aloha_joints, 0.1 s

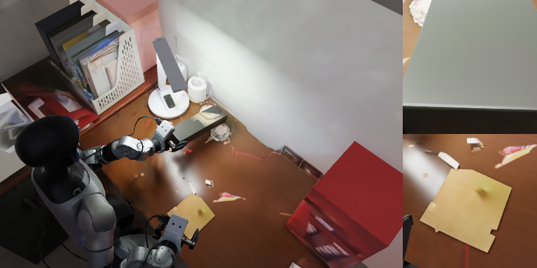R joints 28 -38 -70 -47 34 69 69, 160 -277 185, 74 34 -58, 38 -92 -6, 82. L joints -38 1 -26 -4 -34 47 47, 393 -5 106, 91 -8 -40, -8 -100 2, 69. Camera -19 -541 1154, 38 39 -84, 71 -70 0
[-0.655, 0.023, -0.452, -0.072, -0.591, 0.815, 0.827, 0.84, 0.489, -0.660, -1.227, -0.815, 0.600, 1.197, 1.203, 1.00]

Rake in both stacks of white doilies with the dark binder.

[-0.782, -0.043, -0.442, 0.112, -0.571, 0.793, 0.818, 0.35, 0.489, -0.660, -1.227, -0.815, 0.600, 1.197, 1.203, 1.00]
